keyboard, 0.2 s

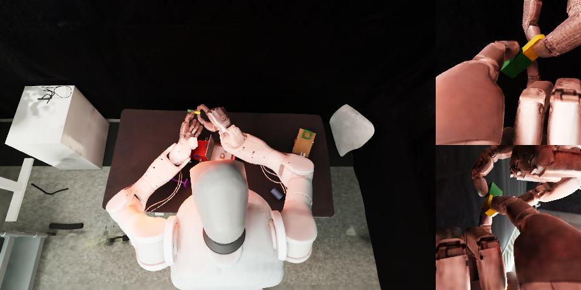R -96 981 575, -82 33 47, -16 65 -74, 6, tips -46 -86 191, -45 -99 192, -28 -77 96, -8 -81 90, 9 -89 81. L -114 985 585, 41 -64 65, 33 77 55, 20, tips -50 79 193, -50 108 194, -29 79 95, -10 81 92, 9 88 82. Camera 1248, 0 92 38, 100 0 0

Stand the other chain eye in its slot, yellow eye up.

R> a1 f1 s1 x6 L> x12
